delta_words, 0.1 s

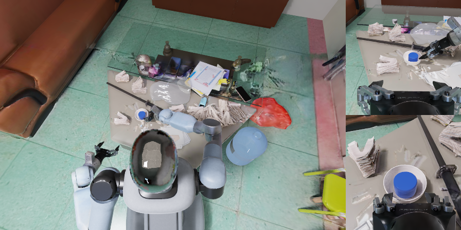R -206 1326 710, -56 73 40, 57 -1 82, 69. L -383 1133 405, 21 58 79, 97 -2 -24, 103. Camera 1388, 0 88 48, 100 -1 0

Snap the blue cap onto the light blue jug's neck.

R left 2 up 1 near 1 tipaway 0 open 1
